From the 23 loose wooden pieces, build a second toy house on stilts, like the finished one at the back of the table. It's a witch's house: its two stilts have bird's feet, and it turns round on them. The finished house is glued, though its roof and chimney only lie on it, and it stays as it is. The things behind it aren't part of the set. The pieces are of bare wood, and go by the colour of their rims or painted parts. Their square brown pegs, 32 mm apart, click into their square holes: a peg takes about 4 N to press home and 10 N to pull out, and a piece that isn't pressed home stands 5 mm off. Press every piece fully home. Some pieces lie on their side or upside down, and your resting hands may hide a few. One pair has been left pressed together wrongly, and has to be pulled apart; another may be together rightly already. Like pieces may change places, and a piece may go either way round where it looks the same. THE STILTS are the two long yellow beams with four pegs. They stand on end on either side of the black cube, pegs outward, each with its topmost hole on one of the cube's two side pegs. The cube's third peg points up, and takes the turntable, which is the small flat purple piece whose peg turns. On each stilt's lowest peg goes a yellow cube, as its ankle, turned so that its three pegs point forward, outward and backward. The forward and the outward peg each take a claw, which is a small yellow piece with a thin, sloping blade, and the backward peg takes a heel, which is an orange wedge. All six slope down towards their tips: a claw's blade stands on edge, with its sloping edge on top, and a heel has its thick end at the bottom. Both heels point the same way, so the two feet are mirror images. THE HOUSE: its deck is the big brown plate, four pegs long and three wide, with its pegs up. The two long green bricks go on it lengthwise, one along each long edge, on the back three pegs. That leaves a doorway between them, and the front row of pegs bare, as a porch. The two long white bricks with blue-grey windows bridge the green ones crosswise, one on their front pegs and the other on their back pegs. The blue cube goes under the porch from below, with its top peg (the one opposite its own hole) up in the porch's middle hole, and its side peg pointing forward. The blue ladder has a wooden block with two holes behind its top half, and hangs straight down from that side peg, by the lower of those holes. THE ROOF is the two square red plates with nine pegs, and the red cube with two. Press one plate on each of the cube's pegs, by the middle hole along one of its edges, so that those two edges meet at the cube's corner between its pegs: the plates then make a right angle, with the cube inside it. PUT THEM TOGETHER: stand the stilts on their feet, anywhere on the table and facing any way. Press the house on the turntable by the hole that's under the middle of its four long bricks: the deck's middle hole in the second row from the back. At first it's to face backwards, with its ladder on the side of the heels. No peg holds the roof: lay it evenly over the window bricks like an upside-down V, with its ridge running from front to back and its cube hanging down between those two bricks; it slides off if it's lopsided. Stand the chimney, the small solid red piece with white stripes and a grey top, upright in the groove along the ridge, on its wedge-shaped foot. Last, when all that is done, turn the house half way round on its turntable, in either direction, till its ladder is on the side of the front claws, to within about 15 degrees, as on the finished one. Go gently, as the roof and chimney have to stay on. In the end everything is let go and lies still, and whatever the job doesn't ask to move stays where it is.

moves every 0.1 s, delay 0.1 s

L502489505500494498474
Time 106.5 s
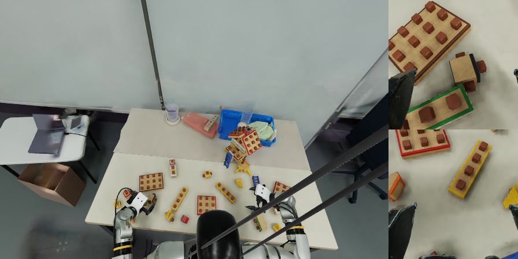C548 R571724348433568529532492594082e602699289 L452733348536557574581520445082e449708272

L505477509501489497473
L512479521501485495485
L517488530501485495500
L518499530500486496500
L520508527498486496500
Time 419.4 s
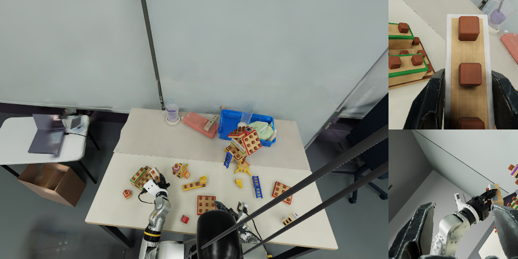C548 R531706336427457553497579561049e578723267 L461719372469530590574448543032e464723289

L472517512479486502490
L471515511479487502490
L471514510479487503490
L471514507478488503490
L470511505478488503490
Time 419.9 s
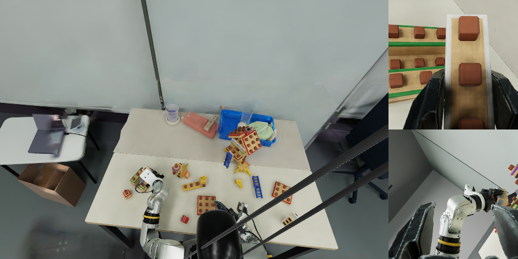C548 R531706336427457553497579561049e578723267 L450725378452553570564467569032e463717303

L470507501477489504490
L472504497479490504490
L480503496485494503490
L484503496488495502490
L486501497490496502490
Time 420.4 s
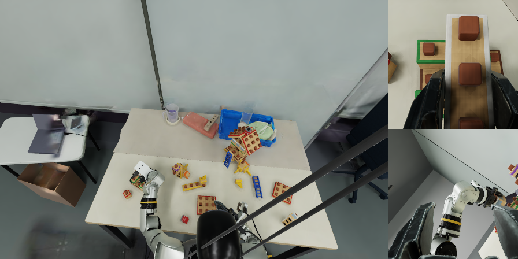C548 R531706336427457553497579561049e578723267 L440728378441567545554490584032e462709313

L486499497491496503490
L488500497492497503490
L492501499496498502490
L494502500
L496501501
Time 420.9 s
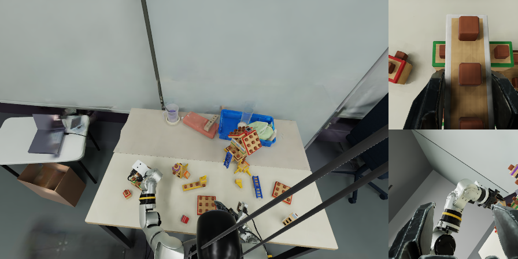C548 R531706336427457553497579561049e578723267 L436730376439571535550501586032e462706316

L496503501
L497501502
L498499502
L498497502
L499496502
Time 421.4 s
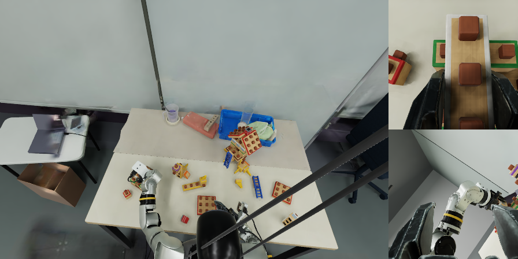C548 R531706336427457553497579561049e578723267 L435732376439571535550501587032e462706316

L499496502
L498496502
L498496502
L499496501
L499497501
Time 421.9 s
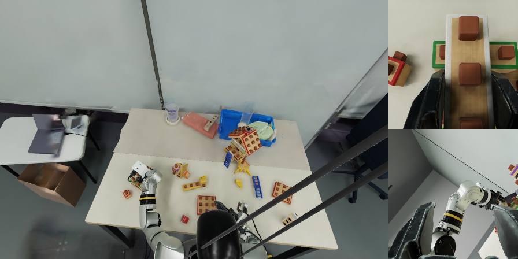C548 R531706336427457553497579561049e578723267 L435732377438571535550501587032e462706316

L499498500
L499498501
L500498501
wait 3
L498501496
L496501493
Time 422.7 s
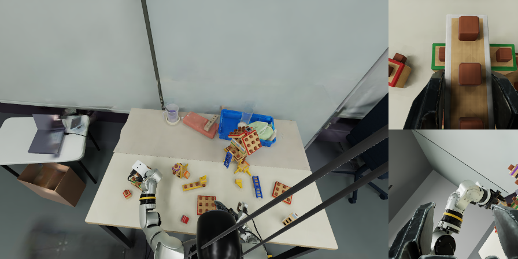C548 R531706336427457553497579561049e578723267 L435731377438570535550501587032e462706316

L496502492
L497501493501501499490
L498503494
L497504493
L498503495
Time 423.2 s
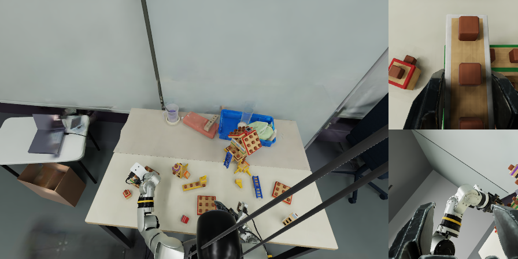C548 R531706336427457553497579561049e578723267 L433732374437569536551502586032e460708313

L499502497
L501502499
L501502499
L500502499
L500502498
L500502499
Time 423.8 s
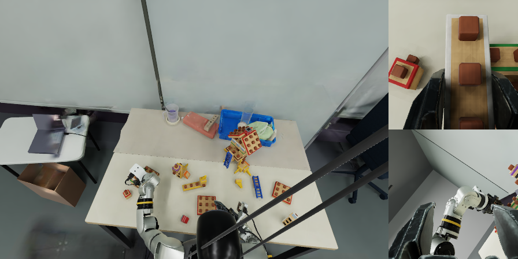C548 R531706336427457553497579561049e578723267 L433732373437569536551501586032e459708312

hold
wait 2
L500500499499499500490
L501500499
L501501498
L502501498
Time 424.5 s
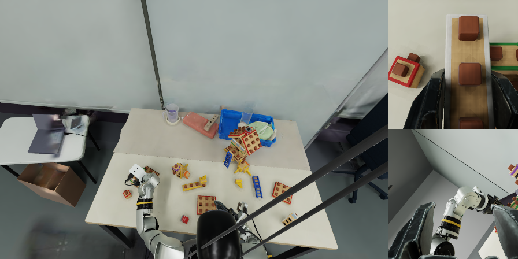C548 R531706336427457553497579561049e578723267 L433733372437570535550501586032e459708312

L502501499
L502501500
L502502500
L502503500
L501504500
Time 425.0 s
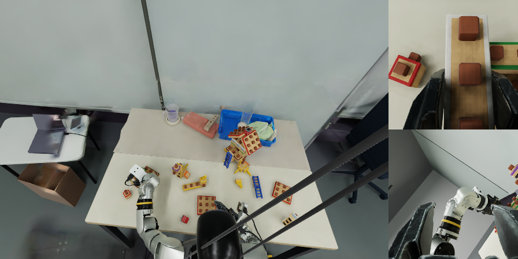C548 R531706336427457553497579561049e578723267 L433733372437570535550501587032e459708312

L501504500
L501505500
L501505499
L500505499
L500505499
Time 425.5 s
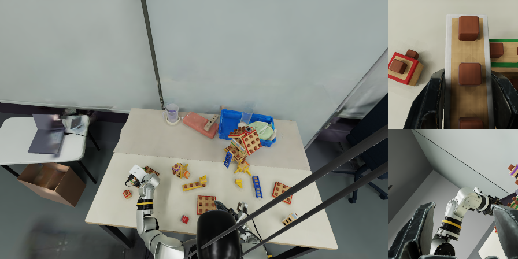C548 R531706336427457553497579561049e578723267 L433734372438570535550500587032e459709311

L500504499
L500504499
L500504499
L500504499
L500503498
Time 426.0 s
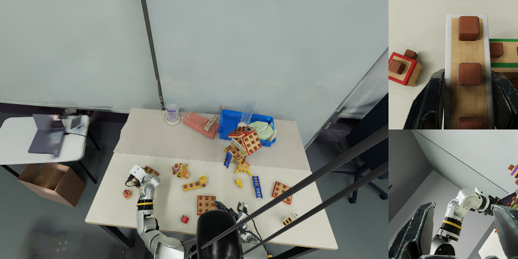C548 R531706336427457553497579561049e578723267 L433734372438570536550500586032e460709311

L500503498
hold
hold
hold
hold
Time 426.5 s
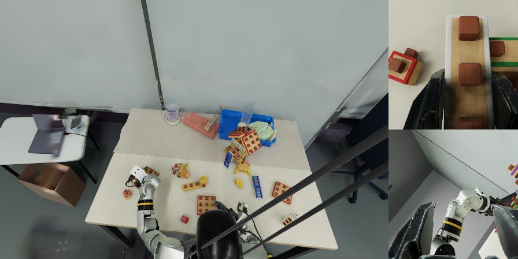C548 R531706336427457553497579561049e578723267 L433735372438570535550501586032e460709311

L500502499498500500490
L501504498497500500490
L501506497496500499490
L501507497497500499490
L502509496496500498490
L502511495496500498490
L503513494495500498490
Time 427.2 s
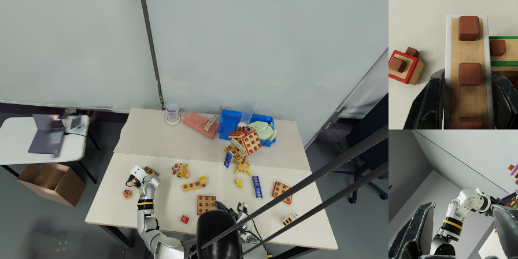C548 R531706336427457553497579561049e578723267 L433735372438571534550503586032e460709311

L503515494495500498490
L503516494495500498490
L503518494495501498490
L503519493495501498490
L503521492494501497490
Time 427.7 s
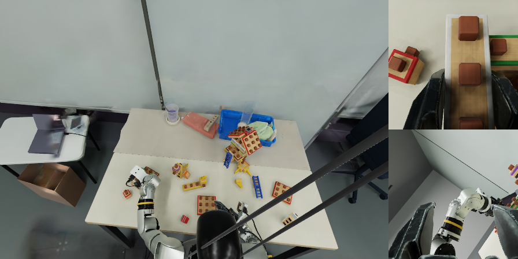C548 R531706336427457553497579561049e578723267 L433736372438571533550503587031e460709312

L504522491493501497490
L505523490493501496490
L505524488492501496490
L505526487491501496490
L506528487491501496490
L500500500500500500490
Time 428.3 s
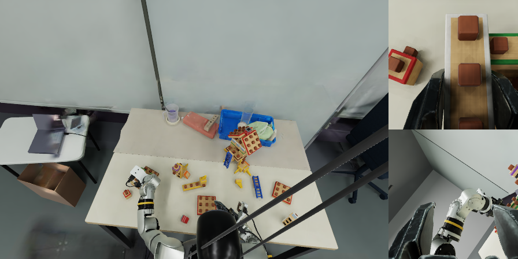C548 R531706336427457553497579561049e578723267 L433737372438571533549503587031e460709312

L500500500
L501504498
L501505498
L501505498
L501505498
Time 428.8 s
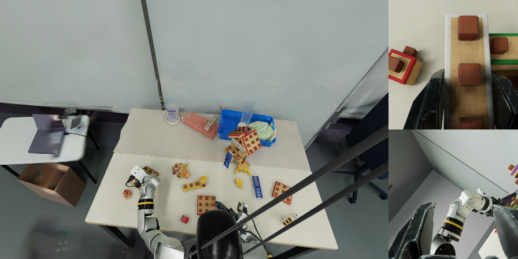C548 R531706336427457553497579561049e578722267 L433737372438571534549502587031e460709312

R507497509497506496506 L501502499499501500519
R514495518494512492506 L500498501500500500519
R522494519493516490500 L500489502500500500516
R527496516493517490500 L500479503
R530501511492517489500 L500472503
R532503507493517489500 L500467502503501499500
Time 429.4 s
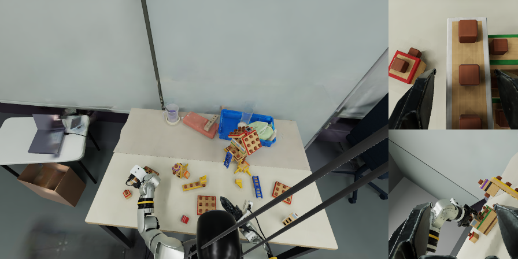C548 R538707342433473570520584551055e580720265 L433734372437571532549505587049e460708313

R532505504493517489500 L501470502503501498500
R533506502494518489500 L501473502
R532506500494518489500 L501478503
R532507500494518488500 L501481503
R532508499493518488500 L501487502
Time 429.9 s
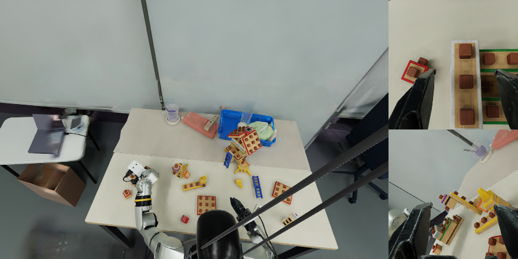C548 R551711343451493587545583532055e582716258 L433724372437571533550504587049e459705314

R532509499493518487500 L500491502
R533509498493518487500 L500493502
R532509498493518487500 L500494503
R533509497493518487500 L500494503
R533509497493518487500 L500494503
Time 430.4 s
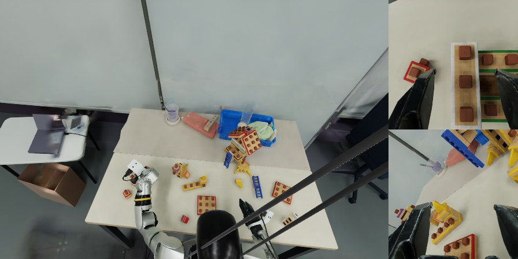C548 R565716343475511596565575508055e580712252 L433723372438571533550504587049e458704315

R533510497493518487500 L500497502
R533510497493518487500
R533510496492518487500e500498498
R534511495492518487500e501499500
R533511495492518487500
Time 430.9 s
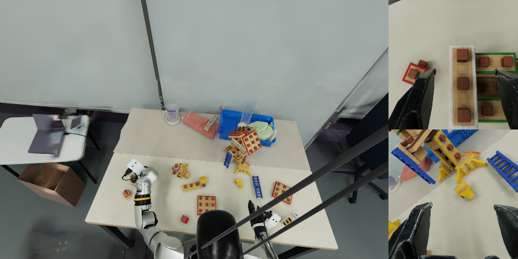C548 R579721342504525597577561481055e578712250 L433722372438571534550502587049e458703315

R533511495492518487500
R533512495491518487500
R533512495491518487500
R533513494491518487500
R533513492491518487500
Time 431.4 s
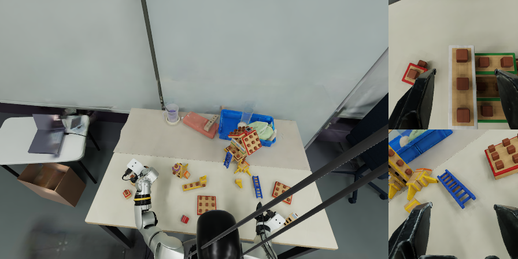C548 R592726340534532588578543454055e578714253 L433722372438571534550502587049e458703315

R533512490490518487500
R533510489490518487500
R532507486490518487500
R530504483491518487500
R520502487494512491500
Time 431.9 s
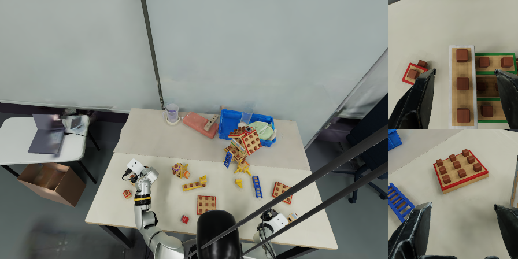C548 R606730336561534571568522430055e578717256 L433722372438571534550502587049e458703315

R514498486495510492500e504498500
R511495485495510492500e504496498
R510492485495510492500
R507492487497508494500
R506493490497506494500
